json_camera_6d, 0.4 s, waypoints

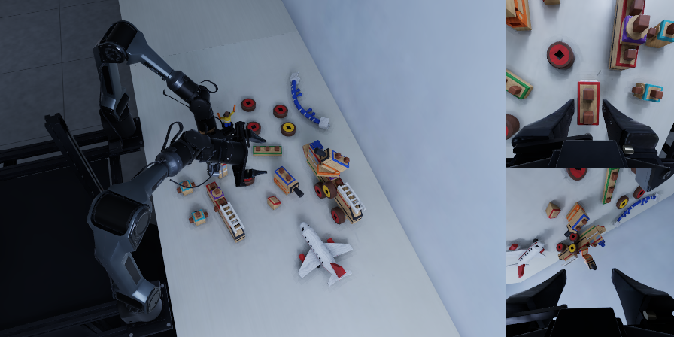R 21 -30 1104, 77 9 63, -1 -99 15, 79. L -116 -32 1316, 15 72 68, -83 46 -31, 49. Camera 1129, 0 -56 -83
{"right": {"position": [0.021, -0.030, 1.104], "rotation": [-0.638, 0.125, 0.760, -0.014, -0.988, 0.151], "gripper": 0.079}, "left": {"position": [-0.116, -0.032, 1.316], "rotation": [0.535, 0.521, -0.665, -0.832, 0.461, -0.308], "gripper": 0.049}}

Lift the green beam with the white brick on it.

{"right": {"position": [0.021, -0.030, 1.104], "rotation": [-0.637, 0.126, 0.760, -0.015, -0.988, 0.151], "gripper": 0.080}, "left": {"position": [-0.113, -0.007, 1.340], "rotation": [0.538, 0.523, -0.661, -0.832, 0.457, -0.316], "gripper": 0.049}}
